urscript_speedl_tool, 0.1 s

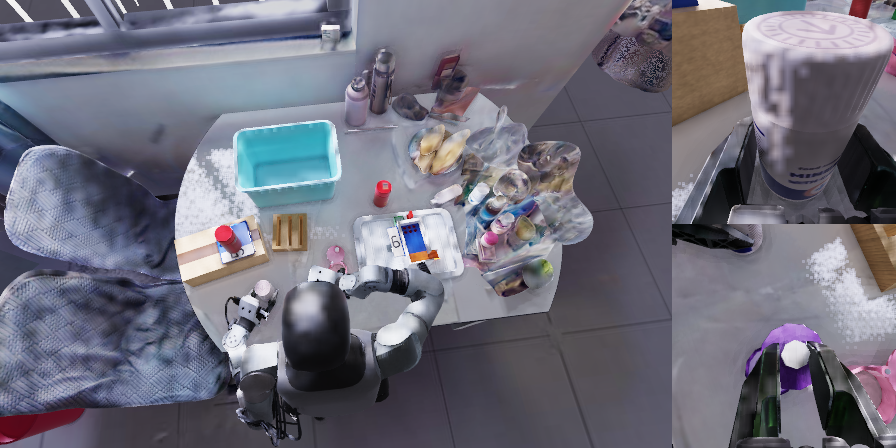R -54 995 216, -61 78 17, 28 2 96, 17. L -203 1038 215, 43 21 88, 90 -1 -44, 46. Camera 1068, -1 93 37, 100 1 0

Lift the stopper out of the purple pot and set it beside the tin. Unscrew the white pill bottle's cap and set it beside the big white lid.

speedl(in_tool([0.018, 0.046, 0.017, 0.00, 0.00, 0.00]), a=5) # right
rq_move(255) # right
speedl(in_tool([0.000, 0.000, 0.000, 0.00, 0.00, 0.00]), a=5) # left
rq_move(255) # left
